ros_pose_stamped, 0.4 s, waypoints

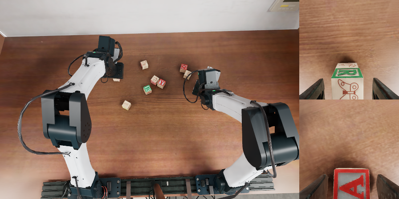R 414 -239 20, 55 -23 -80, -38 -93 1, 54. L 486 179 57, 33 -3 -94, -9 -100 0, 54. Camera 71 25 789, 35 0 -93, -3 -100 -1
right_pose: {position: {x: 0.4145, y: -0.2395, z: 0.0204}, orientation: {x: 0.932, y: -0.183, z: 0.306, w: 0.064}}
right_gripper: {position: 0.0537}
left_pose: {position: {x: 0.4862, y: 0.1795, z: 0.0570}, orientation: {x: 0.984, y: -0.045, z: 0.170, w: 0.009}}
left_gripper: {position: 0.0539}

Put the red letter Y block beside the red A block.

right_pose: {position: {x: 0.4286, y: -0.2240, z: 0.0918}, orientation: {x: 0.929, y: -0.137, z: 0.344, w: 0.029}}
right_gripper: {position: 0.0539}
left_pose: {position: {x: 0.4852, y: 0.1797, z: 0.1003}, orientation: {x: 0.978, y: -0.060, z: 0.197, w: 0.016}}
left_gripper: {position: 0.0542}
